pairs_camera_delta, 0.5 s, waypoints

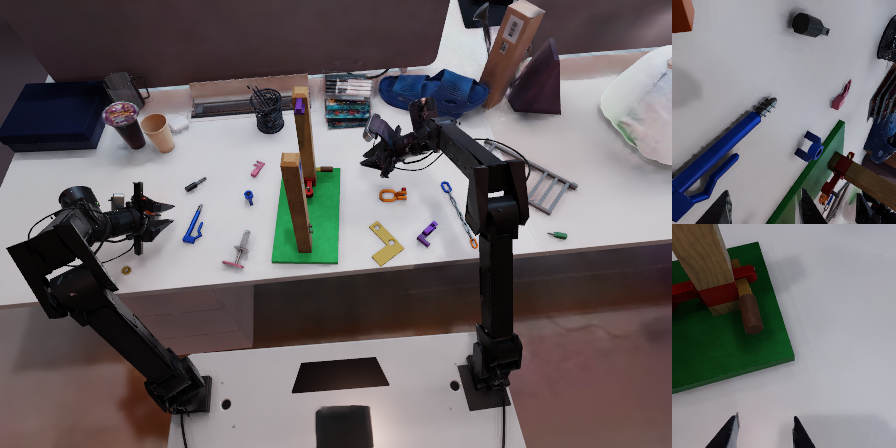R 77 -165 1010, -78 14 61, 29 -79 55, 24. L -403 -24 948, 52 -19 83, 16 -94 -31, 31. Camera 863, -2 -52 -85

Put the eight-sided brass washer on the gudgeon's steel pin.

R: position x=+159 y=+28 z=+5 rotation rx=-13.0 ry=+28.6 rz=+26.4 grip=+1 | L: position x=-63 y=+74 z=-28 rotation rx=-24.3 ry=-2.5 rz=-37.0 grip=+2
